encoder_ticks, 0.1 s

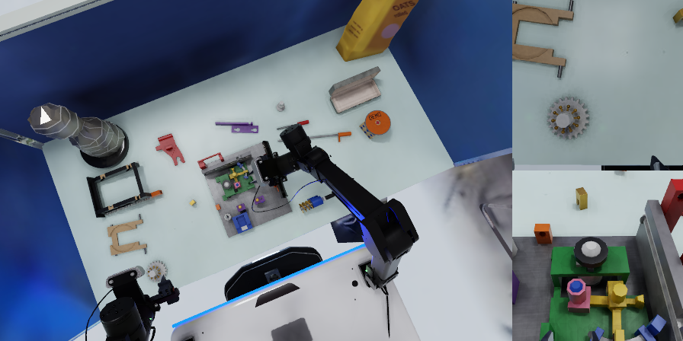R joints 13 117 75 -23 -56 -61, 395 -68 73, 5 86 -51, 100 -6 1, 21. L joints -9 56 61 -66 -4 -9, 230 272 194, 47 -1 -88, -2 -100 0, 79. Camera 284 -35 968, 14 -6 -99, -37 -93 0
2195,3384,2906,1789,1406,1351,21,1941,2687,2739,1302,1999,1948,79

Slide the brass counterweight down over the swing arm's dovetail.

2195,3381,2904,1790,1408,1352,21,1941,2687,2739,1302,1999,1948,79
